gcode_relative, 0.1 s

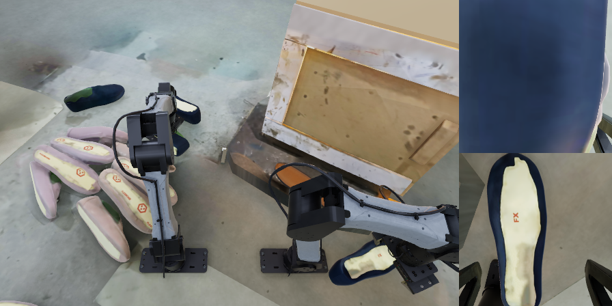R -31 -395 153, 3 -10 -99, -94 -35 0, 97. L 456 264 30, 19 22 -96, 86 -50 5, 98. Camera -181 27 849, 56 -1 -83, 0 -100 2

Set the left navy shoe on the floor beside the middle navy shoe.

T1 G91 G1 X0.0 Y0.0 Z0.0 A0.0 B0.0 C0.0 S98.2
T2 G91 G1 X-4.3 Y-2.2 Z15.0 A0.5 B0.5 C0.1 S97.9
